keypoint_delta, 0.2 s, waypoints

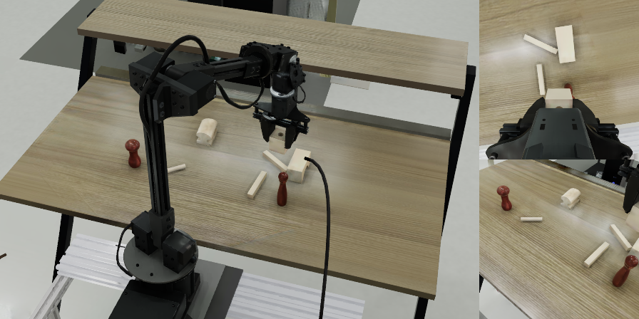R 68 707 878, 0 100 1, 89 0 -47, 29. Camera 839, 0 65 76, 100 0 0

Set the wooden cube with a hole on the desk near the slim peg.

R475504473521500502490499506
